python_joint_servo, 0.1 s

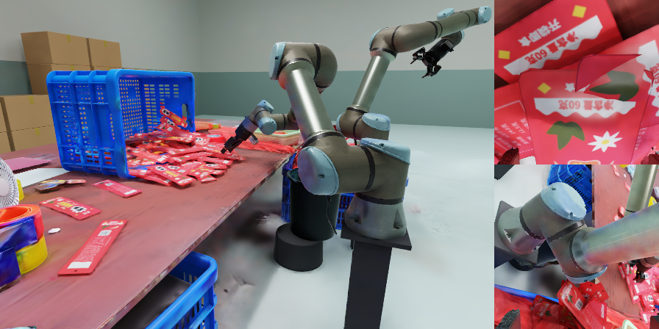R joints -45 -67 50 -19 -90 -61, -178 -669 845, 58 58 -57, 69 1 72, 88. L joints 33 -39 77 -147 -52 -49, 686 -209 444, 66 12 -74, -4 99 13, 87. Camera 62 1084 790, 35 -90 -28, -93 -36 0
right.servo_j([-0.787, -1.169, 0.880, -0.333, -1.576, -1.059])
right.gripper.move(0.088)
left.servo_j([0.569, -0.688, 1.335, -2.564, -0.910, -0.856])
left.gripper.move(0.087)

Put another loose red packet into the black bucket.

left.servo_j([0.570, -0.682, 1.339, -2.573, -0.910, -0.857])
left.gripper.move(0.088)
